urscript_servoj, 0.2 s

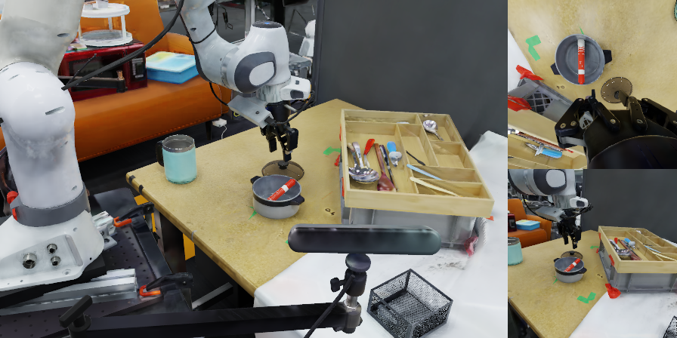R joints 9 24 3 -130 -5 162 6, 558 118 112, 14 2 -99, -15 99 0, 58. Camera 10 -830 710, 38 77 -51, 90 -44 0
servoj([0.1541, 0.4106, 0.0484, -2.2742, -0.0875, 2.8202, 0.1047])
rq_move(88)

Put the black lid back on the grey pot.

servoj([0.1908, 0.5283, 0.0610, -2.0840, -0.0756, 2.6793, 0.1359])
